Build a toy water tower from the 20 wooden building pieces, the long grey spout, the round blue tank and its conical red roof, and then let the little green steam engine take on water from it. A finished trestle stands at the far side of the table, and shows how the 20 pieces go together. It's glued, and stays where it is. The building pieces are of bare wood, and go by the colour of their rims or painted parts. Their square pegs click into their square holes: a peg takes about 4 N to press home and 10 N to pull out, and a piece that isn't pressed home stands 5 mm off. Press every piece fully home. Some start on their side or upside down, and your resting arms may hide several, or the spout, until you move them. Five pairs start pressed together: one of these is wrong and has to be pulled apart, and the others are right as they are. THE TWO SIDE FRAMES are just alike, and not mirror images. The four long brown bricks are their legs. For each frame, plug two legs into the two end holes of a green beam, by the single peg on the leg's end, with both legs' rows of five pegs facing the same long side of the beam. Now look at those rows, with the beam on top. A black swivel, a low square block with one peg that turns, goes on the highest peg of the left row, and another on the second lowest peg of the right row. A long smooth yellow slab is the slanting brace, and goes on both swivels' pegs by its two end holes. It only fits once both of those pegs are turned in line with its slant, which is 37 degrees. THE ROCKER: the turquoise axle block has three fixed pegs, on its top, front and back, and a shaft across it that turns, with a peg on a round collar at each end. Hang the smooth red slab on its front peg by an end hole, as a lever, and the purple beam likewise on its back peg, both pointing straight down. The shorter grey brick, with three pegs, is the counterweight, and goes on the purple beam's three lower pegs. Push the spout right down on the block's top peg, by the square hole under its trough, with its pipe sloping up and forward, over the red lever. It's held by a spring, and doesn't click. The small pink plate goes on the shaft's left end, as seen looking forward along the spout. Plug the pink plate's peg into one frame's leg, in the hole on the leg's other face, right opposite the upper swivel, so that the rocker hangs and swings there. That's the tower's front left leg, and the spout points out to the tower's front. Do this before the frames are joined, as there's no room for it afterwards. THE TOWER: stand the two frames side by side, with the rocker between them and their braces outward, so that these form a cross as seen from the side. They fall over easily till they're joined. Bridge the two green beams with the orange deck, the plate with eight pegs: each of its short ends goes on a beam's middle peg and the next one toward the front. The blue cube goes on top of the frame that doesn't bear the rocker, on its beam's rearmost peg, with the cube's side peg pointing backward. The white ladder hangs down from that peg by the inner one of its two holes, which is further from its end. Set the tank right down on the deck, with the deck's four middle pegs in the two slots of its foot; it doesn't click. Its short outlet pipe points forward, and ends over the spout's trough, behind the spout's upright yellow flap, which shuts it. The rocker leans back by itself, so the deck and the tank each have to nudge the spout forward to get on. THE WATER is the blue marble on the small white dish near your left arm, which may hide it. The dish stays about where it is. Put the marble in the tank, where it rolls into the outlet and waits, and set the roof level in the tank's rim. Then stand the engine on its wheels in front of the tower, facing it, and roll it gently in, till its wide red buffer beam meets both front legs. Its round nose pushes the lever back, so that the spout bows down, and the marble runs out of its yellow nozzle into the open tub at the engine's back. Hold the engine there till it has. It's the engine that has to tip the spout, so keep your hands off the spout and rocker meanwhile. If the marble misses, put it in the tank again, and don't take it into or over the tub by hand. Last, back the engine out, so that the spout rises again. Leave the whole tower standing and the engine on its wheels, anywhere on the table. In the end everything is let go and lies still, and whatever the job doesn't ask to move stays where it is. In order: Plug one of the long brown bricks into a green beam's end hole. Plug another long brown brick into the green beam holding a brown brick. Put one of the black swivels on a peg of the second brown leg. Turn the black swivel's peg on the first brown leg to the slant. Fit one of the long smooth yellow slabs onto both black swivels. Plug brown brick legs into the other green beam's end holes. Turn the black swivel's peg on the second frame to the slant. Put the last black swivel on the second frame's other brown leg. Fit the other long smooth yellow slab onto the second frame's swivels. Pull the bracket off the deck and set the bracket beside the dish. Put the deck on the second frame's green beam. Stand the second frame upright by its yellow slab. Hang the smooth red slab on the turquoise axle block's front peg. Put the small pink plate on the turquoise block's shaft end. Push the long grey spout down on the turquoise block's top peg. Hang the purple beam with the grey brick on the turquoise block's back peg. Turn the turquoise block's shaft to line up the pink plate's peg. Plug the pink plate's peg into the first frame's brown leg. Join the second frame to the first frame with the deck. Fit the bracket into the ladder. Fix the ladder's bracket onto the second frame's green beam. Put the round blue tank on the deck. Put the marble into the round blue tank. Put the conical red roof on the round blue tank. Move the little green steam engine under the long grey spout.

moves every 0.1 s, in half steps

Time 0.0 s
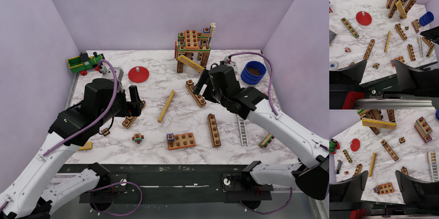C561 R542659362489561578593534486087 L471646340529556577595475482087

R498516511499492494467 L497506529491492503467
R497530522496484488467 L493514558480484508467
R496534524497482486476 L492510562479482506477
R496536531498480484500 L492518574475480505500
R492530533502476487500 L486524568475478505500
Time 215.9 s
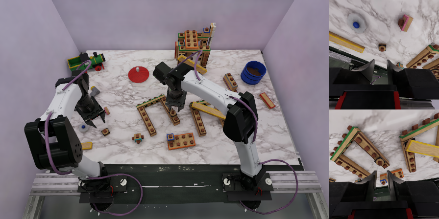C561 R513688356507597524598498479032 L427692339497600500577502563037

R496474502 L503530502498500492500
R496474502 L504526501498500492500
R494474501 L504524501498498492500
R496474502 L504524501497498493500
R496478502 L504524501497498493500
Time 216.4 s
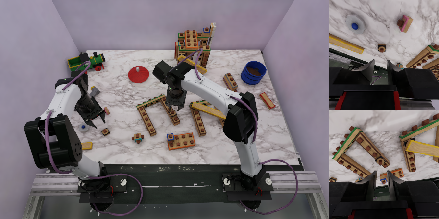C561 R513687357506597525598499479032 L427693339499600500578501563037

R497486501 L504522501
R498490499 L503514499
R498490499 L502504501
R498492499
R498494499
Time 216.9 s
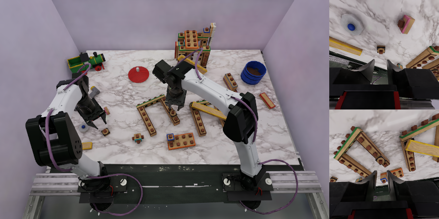C561 R513686357506597525598499480032 L428696339501600500577499564037

R500494500
hold
hold
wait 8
L503516495499504502500
L506532494499508502500
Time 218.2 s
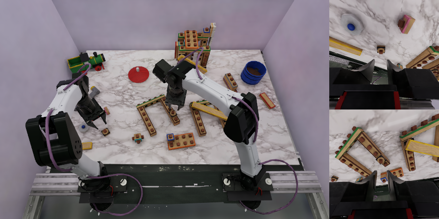C561 R512685357505597526598500480032 L428696339501600500577499564037

L507532493499508502500
L506534499502508501500
L506532506503508502500
L507534507503508502500
L507528507502506501500
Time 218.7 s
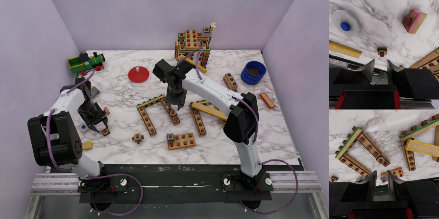C561 R512685357505597526598500480032 L429702336501600498579500562037

L506526506
L504526505
L505526503
L505528503
L507526504
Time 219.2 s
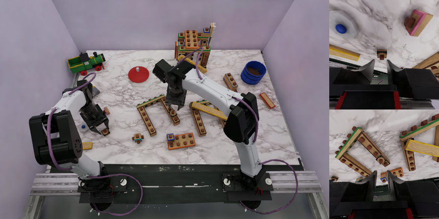C561 R512685357505597526598500480032 L429705336501600498579500561037

L507520504
L506514506
L503510507
L504510505
L505510503
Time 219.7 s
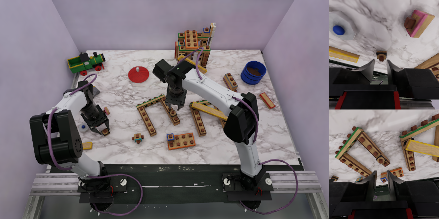C561 R512685357505597526598500480032 L429706336501600499579500561037

L505510503
L503508502
L502506501
hold
hold
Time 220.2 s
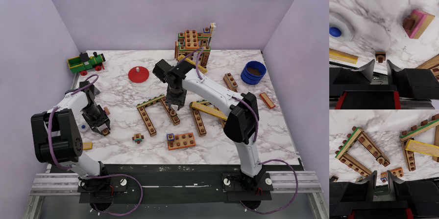C561 R512685357505597526598500480032 L430707336501600499580500560037

L500500500502500501463
L498500499500500500463
L498498499499500502478
L499498502500500500489
L499498502500500500489
L499498502500500500489
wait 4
L499478502
L501458503
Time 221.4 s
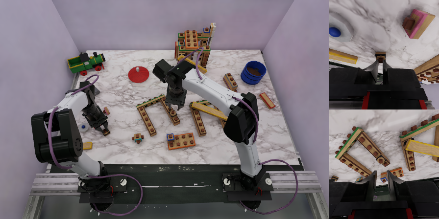C561 R512685357505597526598500480032 L430707336501600498580500560012

L513438521502502501490
L524424535503504502490
L543432550503508502490
L554446553500506500490
L557466548494504501490
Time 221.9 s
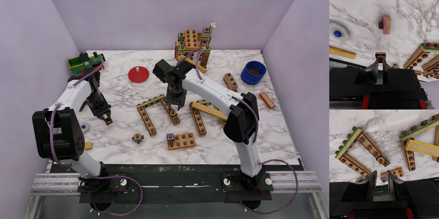C561 R513685357505597526598500480032 L436696347500600503584498554012

L562476541494502501490
L566476541496500502490
L568474545499500502490
L571476545501500503490
L574478540501500503490
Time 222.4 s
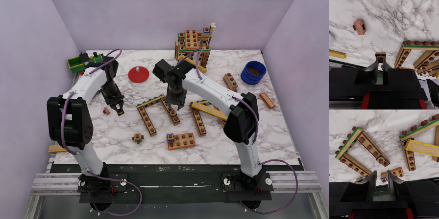C561 R513685357505597526598500480032 L450692357499600503587499548012

L576480534499500502490
L578482530500500500490
L572486526500498500490
L563490518499498502490
L553492511
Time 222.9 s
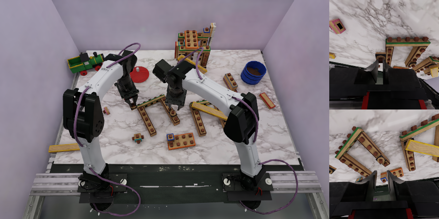C561 R513685357505597526598500480032 L465690363499600504590499544013

L533492508501496503490
L524500504
L517508504
L517512504
L517514507
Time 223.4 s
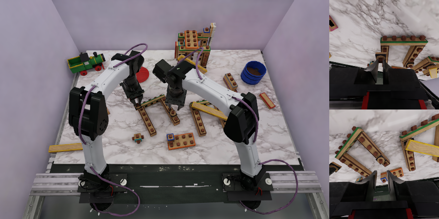C561 R513685357505597526598500480032 L469692363498600502590501544013

L517512507503498499490
L516512508
L517514511
L515516510
L510514507
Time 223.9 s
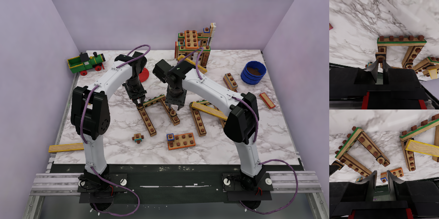C561 R513685357505597526598500480032 L471693364498600503590500543013

L507510504
L505506503
L503506502
L503506502
L503506502
